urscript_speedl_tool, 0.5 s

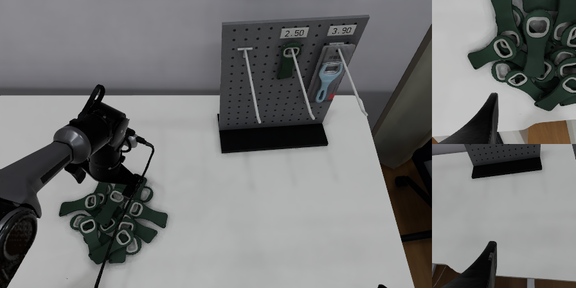R 301 555 94, -20 59 78, 98 18 11, 100. L -234 697 331, -24 97 -8, 92 20 -33, 100. Camera 844, 1 84 54, 100 -1 0

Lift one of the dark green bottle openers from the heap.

speedl(in_tool([0.000, 0.000, 0.000, 0.00, 0.00, 0.00]), a=5) # right
rq_move(0) # right
speedl(in_tool([0.003, 0.004, 0.043, 0.00, -0.04, 0.01]), a=5) # left
rq_move(0) # left
